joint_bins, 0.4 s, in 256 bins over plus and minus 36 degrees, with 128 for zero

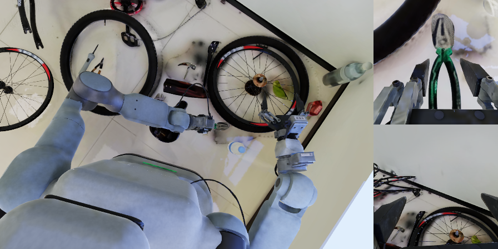R joints -101 63 70 135 40 -33 -23, 417 -328 522, 93 25 -28, 26 -97 0, 101. L joints 14 -79 84 -78 -60 22 -11, 295 -188 61, 13 -55 -83, -97 -23 0, 44. Camera 209 -73 1204, 5 1 -100, 27 -96 1

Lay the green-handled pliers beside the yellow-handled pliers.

128 128 128 128 128 128 128 255 133 119 128 143 130 124 132 109
